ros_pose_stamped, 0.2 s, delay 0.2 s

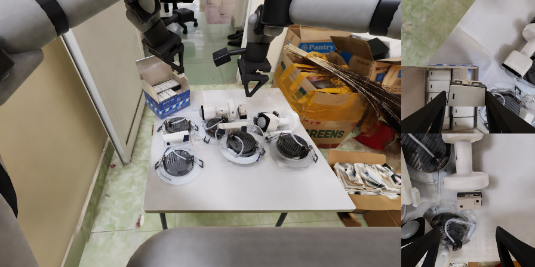R 565 -78 113, 0 4 -100, 100 3 0, 60. L 610 133 164, 30 -33 -90, -76 -65 -1, 41. Base. Camera 63 58 439, 69 0 -72, 0 -100 0
right_pose: {position: {x: 0.5648, y: -0.0783, z: 0.1131}, orientation: {x: -0.697, y: -0.717, z: -0.016, w: 0.015}}
right_gripper: {position: 0.0599}
left_pose: {position: {x: 0.6099, y: 0.1331, z: 0.1639}, orientation: {x: 0.885, y: -0.405, z: 0.209, w: 0.092}}
left_gripper: {position: 0.0413}
base: {forward: 0.0000, left: 0.0000, turn_left: 0.000}

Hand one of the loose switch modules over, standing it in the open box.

right_pose: {position: {x: 0.5669, y: -0.0799, z: 0.0918}, orientation: {x: -0.697, y: -0.717, z: -0.001, w: 0.002}}
right_gripper: {position: 0.0611}
left_pose: {position: {x: 0.6105, y: 0.1310, z: 0.1424}, orientation: {x: 0.887, y: -0.405, z: 0.202, w: 0.094}}
left_gripper: {position: 0.0000}
